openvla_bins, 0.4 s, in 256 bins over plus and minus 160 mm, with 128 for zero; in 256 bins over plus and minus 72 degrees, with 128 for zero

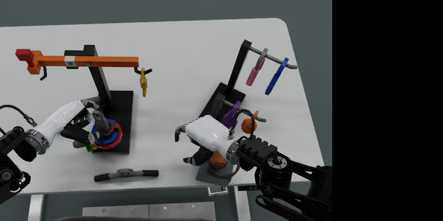R 39 99 790, -76 46 46, -40 -89 23, 45, tips -68 107 188, -75 174 204, -73 119 151, -92 124 140, -112 128 130. L -153 34 760, 92 15 37, -3 -90 44, 23, tips 49 114 185, 52 175 195, 53 127 144, 74 131 135, 95 135 126. Camera 894, 0 -44 -90

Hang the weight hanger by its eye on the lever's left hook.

85 144 140 116 119 144 78 128 131 127 127 123 128 128 128 128 128 128 128 128 128 128 69 116 129 128 124 119 0 128 128 128 128 128 128 128 128 128 128 128 128 128 128 128
